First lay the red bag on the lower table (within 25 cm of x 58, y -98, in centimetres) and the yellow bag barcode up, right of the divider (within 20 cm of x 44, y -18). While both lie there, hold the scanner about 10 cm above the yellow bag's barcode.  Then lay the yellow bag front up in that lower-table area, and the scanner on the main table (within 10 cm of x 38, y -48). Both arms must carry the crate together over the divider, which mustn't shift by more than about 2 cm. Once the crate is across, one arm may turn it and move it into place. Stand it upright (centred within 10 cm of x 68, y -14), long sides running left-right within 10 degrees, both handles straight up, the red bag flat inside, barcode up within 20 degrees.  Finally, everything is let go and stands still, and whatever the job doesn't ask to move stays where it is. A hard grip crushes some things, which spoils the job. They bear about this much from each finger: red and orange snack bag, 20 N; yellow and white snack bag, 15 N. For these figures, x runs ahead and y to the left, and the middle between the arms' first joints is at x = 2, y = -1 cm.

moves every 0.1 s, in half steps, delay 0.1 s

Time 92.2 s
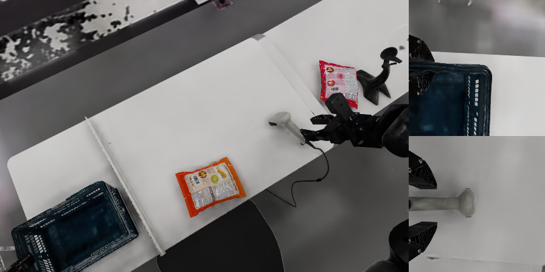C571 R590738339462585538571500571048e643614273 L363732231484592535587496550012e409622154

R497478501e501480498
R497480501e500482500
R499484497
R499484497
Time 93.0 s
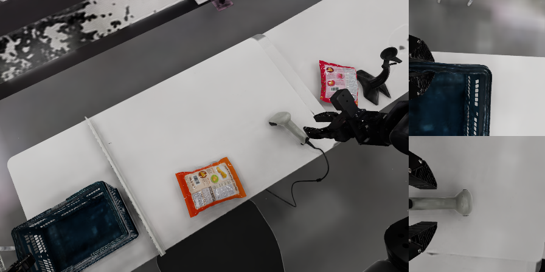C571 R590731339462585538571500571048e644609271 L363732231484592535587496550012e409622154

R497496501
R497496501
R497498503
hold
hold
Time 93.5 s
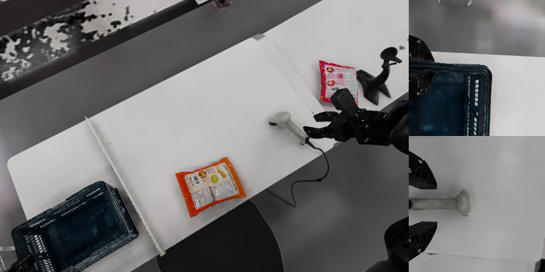C571 R590731339462584538571500571048e644609271 L363732231484592535587496550012e409622154

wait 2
R493502501e499504502
R472506505501500503500e495512511
R442516507501500507500e488526523
R410522510501500512500e480542535
R384526509501500513500e472554542
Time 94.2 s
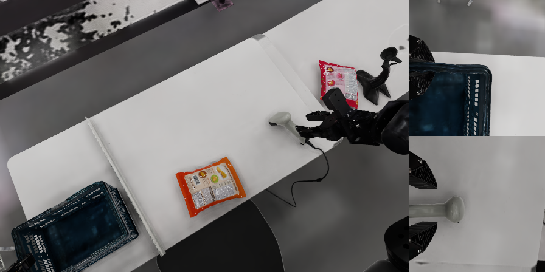C571 R581733340459583539571502570048e642613274 L363732231484592535587496550012e409622154

R360528505500502515500e464566547
R337528497498502519500e451576550
R318524486497502521500e440582550
R305518476495506522500e428588549
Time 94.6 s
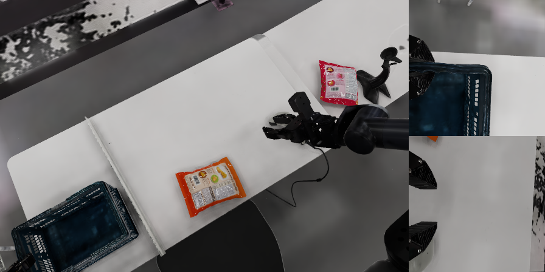C571 R551739341451578539572511569048e633627284 L363732231484592535587496550012e409622154

R292510460492506523500e415590543
R289502443490506522500e405590536
R289494427487506520500e396588526
R292484411483506519500e388584516
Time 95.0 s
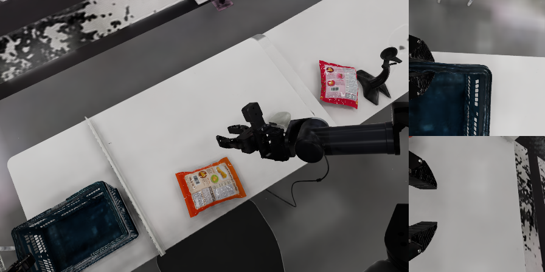C571 R514741333443573538573524565048e619643291 L363732231484592535587496550012e409622154

R300476397479506517500e384576505
R313468384477506516500e382568495
R330460376476506514500e382560484
R346456370475504511500e385550477
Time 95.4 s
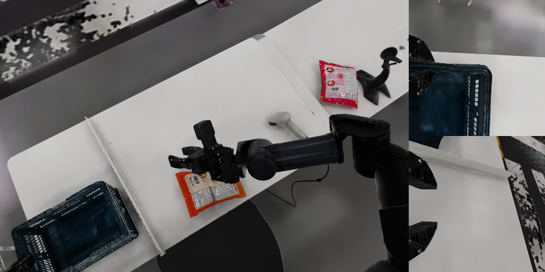C571 R469735310435570529572543555048e592660293 L363732231484592535587496550012e409622154

R366450370474502508500e392540471
R385448374476500505500e403530467
R403448384479498504500e413524465
R423452398481498503500e427516467
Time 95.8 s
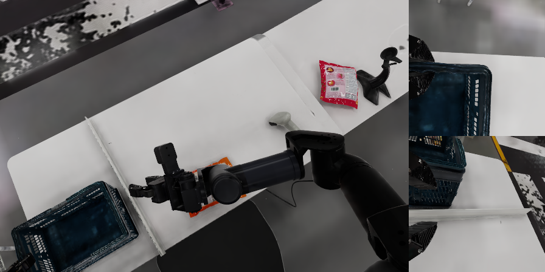C571 R445726286433571519570554546048e572668288 L363732231484592535587496550012e409622154

R444462416484500502500e442510472
R460472438488500501500e457506479
R479484464494500499500e475504487
R493494490e492502494
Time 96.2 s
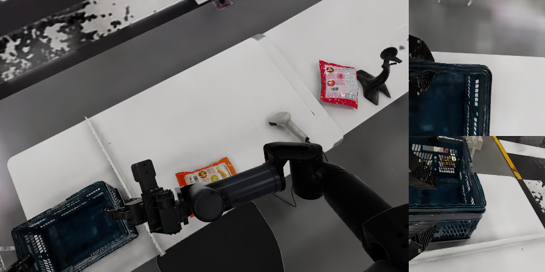C571 R431717267431572509569560540048e559670282 L363732231484592535587496550012e409622154

hold
R502504501
R503504499
R503504499
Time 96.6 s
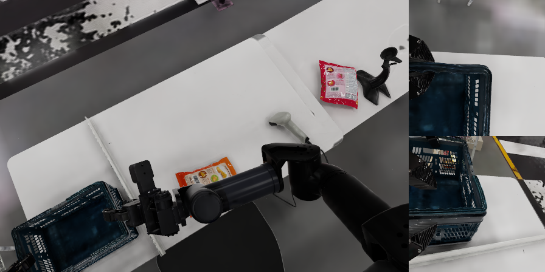C571 R431716266431572509569560540048e558670282 L363732231484592535587496550012e409622154

hold
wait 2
R493518506500498500500
R484534512500496500500
R484544512
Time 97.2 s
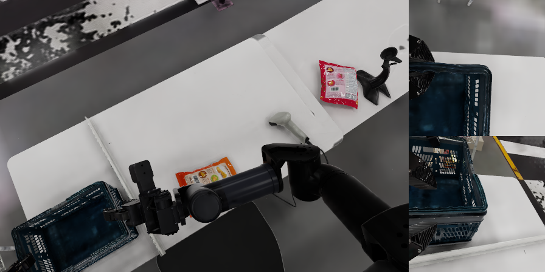C571 R430718267431572509569561540048e558671281 L363732231484592535587496550012e409622154

R483540510502496501500
R490526502
R492520503
R489520500
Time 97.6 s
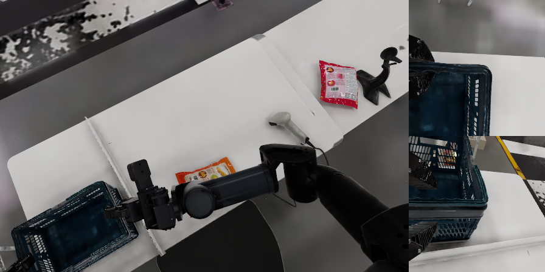C571 R427726269431572507568561541048e556671280 L363732231484592535587496550012e409622154

R491522500
R493518501e488492503
R494514499501500498490e487490505
R493512501501500498490
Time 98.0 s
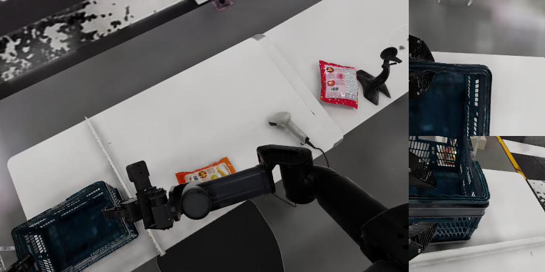C571 R425730269431572507568561541046e553670279 L363732231484592535587496550012e409622154

R492512499500500500493
R493512501
R494510499
R496506498500500500461
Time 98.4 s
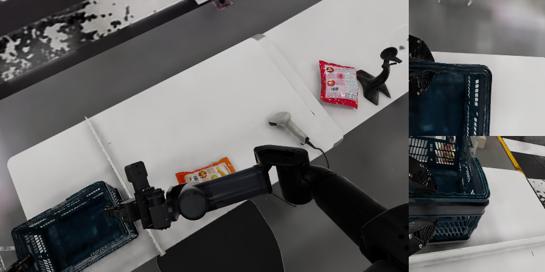C571 R424732269431572508568560541038e552670279 L363732231484592535587496550012e409622154

R499502497500498500461
R501500498500498500467
R501500498500500500467
R501500498500500500467
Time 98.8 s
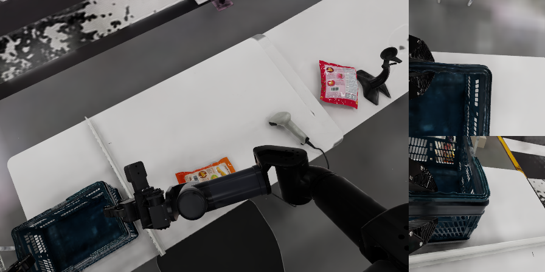C571 R424733269432573508568560541034e551670279 L363732231484592535587496550012e409622154

R499500497
R499474497 L499474497
R501448498 L499448497
R495416506 L495416506
R493400516502502505474 L494398517
R496404524502502505474 L498408523
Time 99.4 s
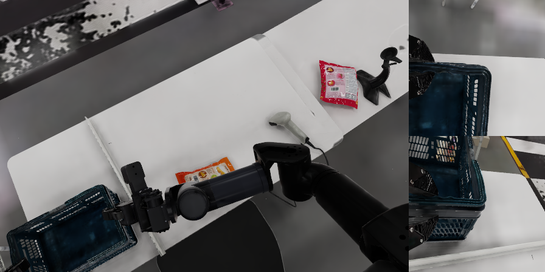C571 R425726266433574506569559542027e552668281 L364725229485594532587496550012e410620151

R505420528501502503474 L506424527
R517450540 L520454539
R528472550 L528474550
R535486553501504503490 L533488554
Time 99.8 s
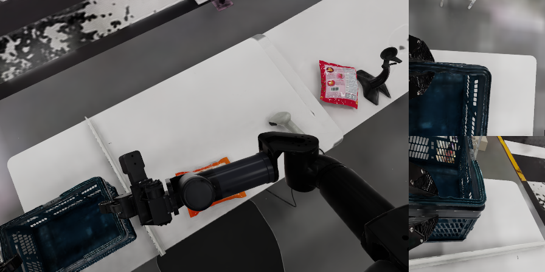C571 R428712271432573506568559543026e555665287 L367711233485593533586496550012e410617149

R533488554e542482530 L533490554
R534490552e542480530 L535492553
R535488553 L535492553
R535490553501504503490 L535492553504502502490
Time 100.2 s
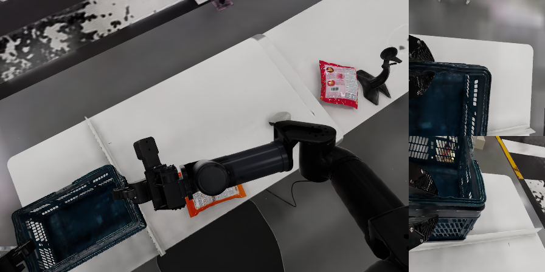C571 R436712280432573507569559542026e564662292 L375711243485593533586497550012e409617154

R535488553 L535492555
R535490553 L535492553
R535490553 L535492553e493514530
R535490553 L535492553e495516531
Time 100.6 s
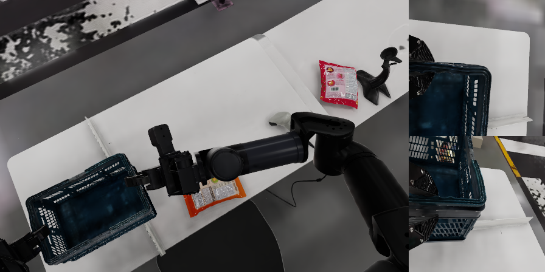C571 R444712289432573507569560542026e573660295 L382711252484593533587497549012e408617160

R537488554 L537492554502502501490
R535488553501504503490 L535492555
R535486555 L535492555
R535488553 L536492551
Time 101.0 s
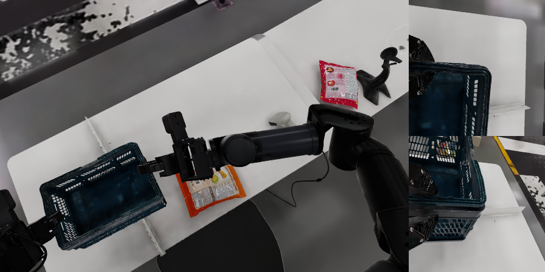C571 R452712298432573508569560541026e581657297 L390711262485593533588497548012e407619166

R535486555 L535492553
R535486555 L535492553
R533486554502504501490 L535492553
R534486552 L534492552504500500490
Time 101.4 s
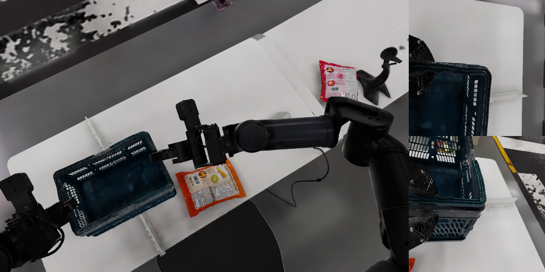C571 R461712307432573508569560541026e589653299 L398711271485593533588498548012e406620174

R534486552 L533492554
R535486555 L535492553
R535488555 L535490553e506518540
R535488555 L535490555503500499490e506520540
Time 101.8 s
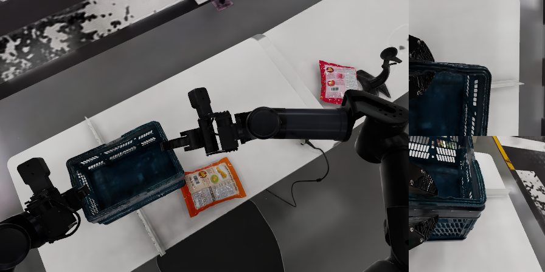C571 R469712316433573508570559540026e595649300 L406711280485593533588497547012e407622182

R535488555501504503490 L535492553
R535486555 L535492553
R536486556 L537492554
R536486556 L537490554504500500490
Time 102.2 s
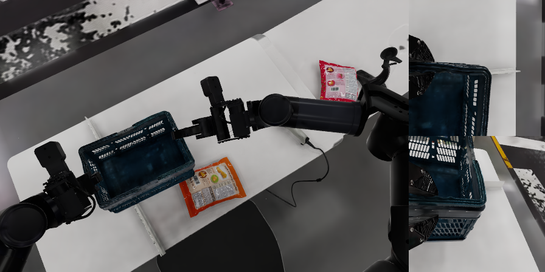C571 R476712323433573509570560540026e600646300 L413711288485593533588498547012e408624190

R535486555 L535490553
R535488555501504503490 L535492553
R536488556 L537492554
R535488555 L537490554
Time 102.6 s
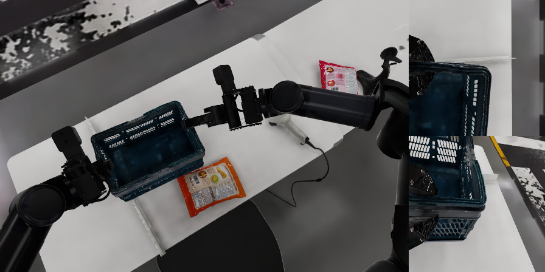C571 R485712333432573509570560539026e604642300 L422711298485593534589498546012e412626200

R534486557 L535490553
R535486555 L535490553503500499490
R536486556501504503490 L537490554e526516545
R536486556 L537490554e529518544
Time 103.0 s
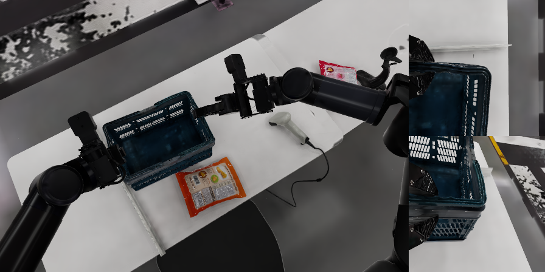C571 R493712342432573509570560539026e606640300 L430711308485593534589498545012e416627210

R536486556 L538492552
R535486555 L538492552
R535486555504504502490 L537492554
R534490552 L534494550503500497490
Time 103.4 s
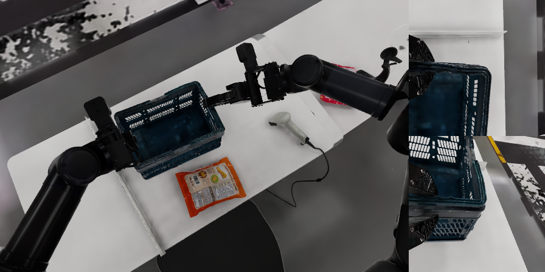C571 R501712351433573510570560538026e607637300 L438711317485593534589498545012e423630219

R531492549 L532496547
R525504542 L526506540
R521512536 L522514534
R515526526 L516528523
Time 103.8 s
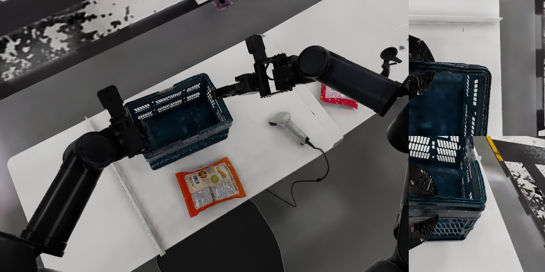C571 R507713358432573511570560538026e607636301 L443712324486593534590497544012e429630226

R509536519 L510538517
R503544512 L505546509
R500544509 L502544505
R499530508 L500530504
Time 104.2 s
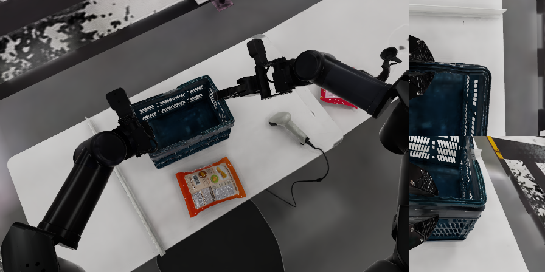C571 R509723361432573511570560538026e603639301 L446722327486593535590497544012e433634229

R499522508 L501524507e513522501
R498518510 L501520507e511522500
R499518506 L503520503
R499512508 L499514506
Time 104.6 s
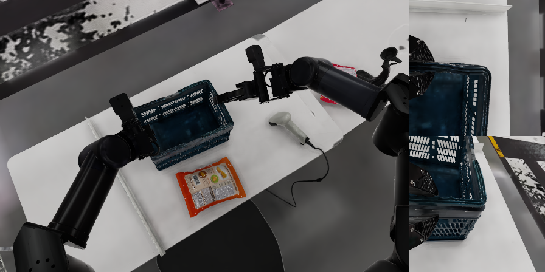C571 R509728361433573511571560538026e601642301 L446727327486593534590497544012e435638230

R498504510 L501506507
R499508506 L503508503
R500514504 L503512503
R501518503 L504516502
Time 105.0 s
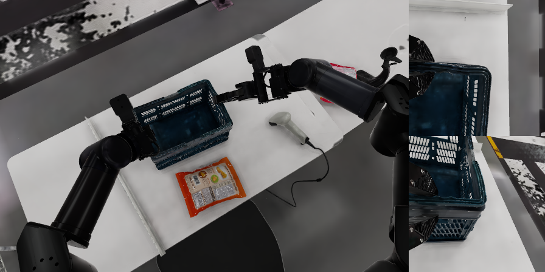C571 R509730362432572511570560539027e600643301 L445730328486592535589497545012e436639230

R504522502 L505518498
R505520498 L508514497
R508520497 L510510498
R510520498 L512506499
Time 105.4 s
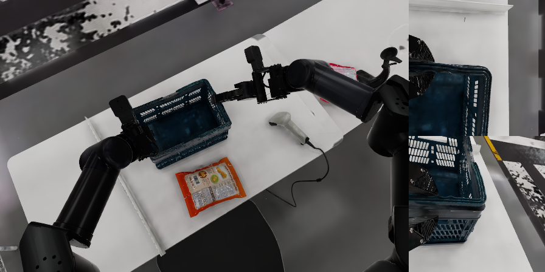C571 R508730362430571511569561539028e599643301 L444731328485592535589497545012e437640230

R510520498 L512506499
R510520498 L512506499
R512520497 L512506499
R512518497 L512506499
R511518496 L512504499
R511520496 L513504499
R512520497498502495514 L513504499
R512520497498502495510 L512504499
R512518497500502496507 L512504499
R507508499 L508500501
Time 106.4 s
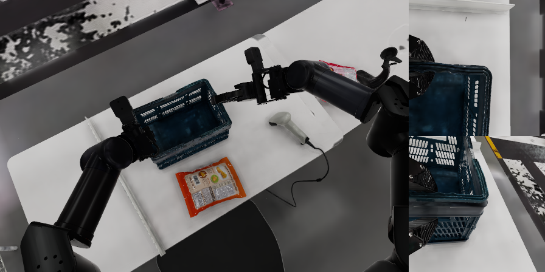C571 R508732362431572512570561538036e599644301 L444732327485592535589497545013e437640230

R505506498 L508500501
R504506500 L508500501
R504506500 L508500501
R504504500498500499509 L508500501
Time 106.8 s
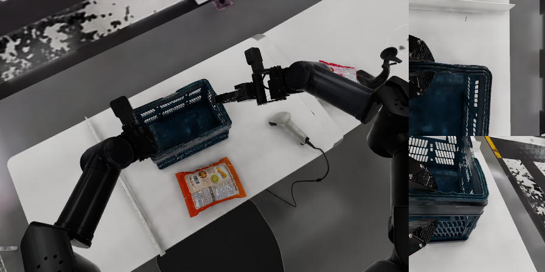C571 R508732362431572512570561538037e599644301 L444732327485593535589497545013e437640230

R504504500498500499509 L508500501
R502502501500500500507 L506500501
L504500502
R497496501 L504500502
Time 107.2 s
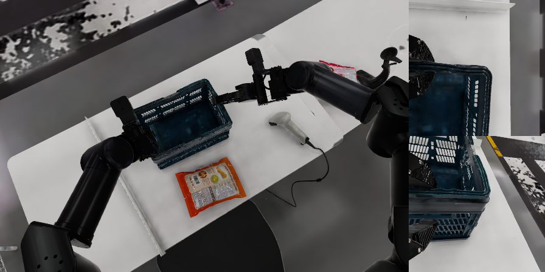C571 R509733362432573512571560537046e600644301 L445732328486593535589497545012e437640230

R497496501 L504500500
R497496501 L504500500
R501476498502508514500 L504500502
R505454498506518527500 L504502502
R507458490504516526500 L504500500
R495464482503512523500 L504500500
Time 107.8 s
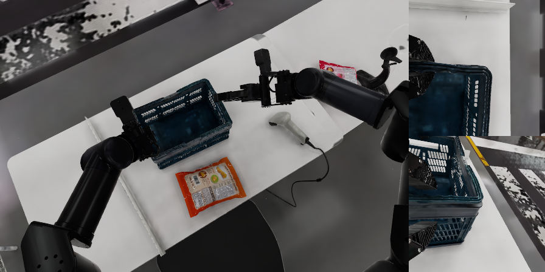C571 R510728362425564519566567533046e607644298 L445732328486593535589497545012e437640230

R480476482501508513500 L504500500
R473490481 L504502500
R465476484500498500500 L504502500
R463462484 L504500500
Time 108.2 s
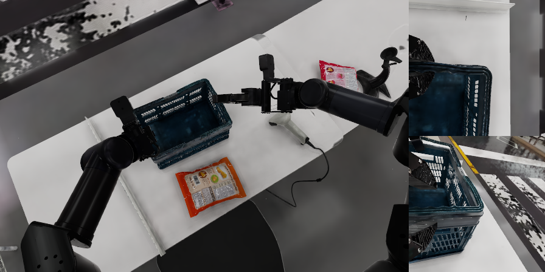C571 R508725360423559524563571531047e612644295 L445732328486592535589497545012e437640230

R453444477501494498500 L504500500
R445434475502492495500 L508500501
R437428474502492495509 L514500504
R432428470501490494509 L522500505
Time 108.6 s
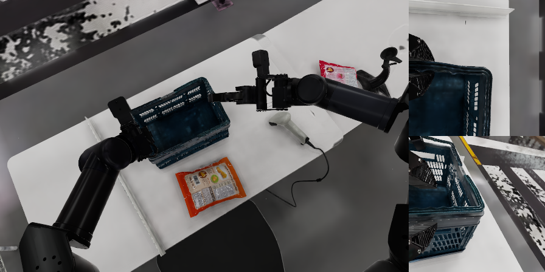C571 R505719358429566525570564532050e612641297 L442732327484592534589498546015e437640230

R426432465500488491513 L526500505502504496486
R421434462501488494508 L528500506502504496485
R414440457500488496511 L532498508501504494484
R411446454499488493506 L540496509501504492482
